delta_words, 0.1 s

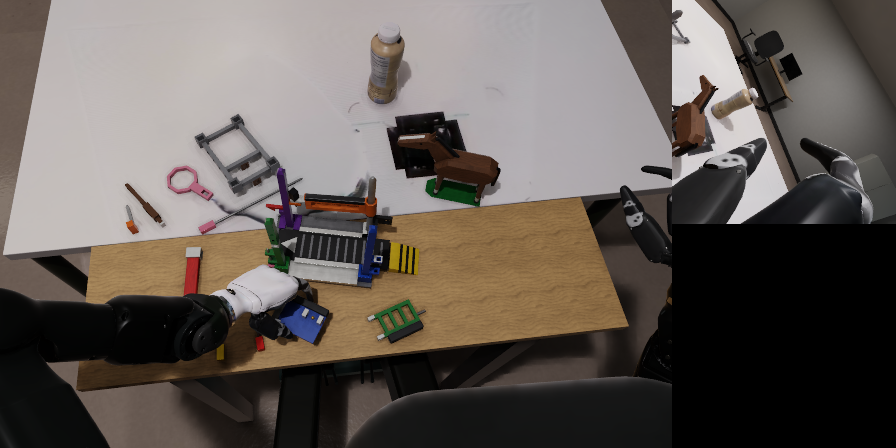R 380 556 339, -59 1 81, 36 -89 28, 27, tips -1 91 171, -1 139 179, -14 100 120, -32 100 120, -50 102 118. L -62 824 241, 43 87 -23, 45 1 89, 59, tips -2 87 168, -7 157 175, 7 102 116, 26 106 115, 44 111 111. Camera 872, 0 90 45, 100 0 0

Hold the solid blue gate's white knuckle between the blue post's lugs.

R tipaway 0 open 4t500501500i500500500r500500500 L right 1 up 10 near 4 tipaway 2 cw 2 tipright 3 close 44i500500500
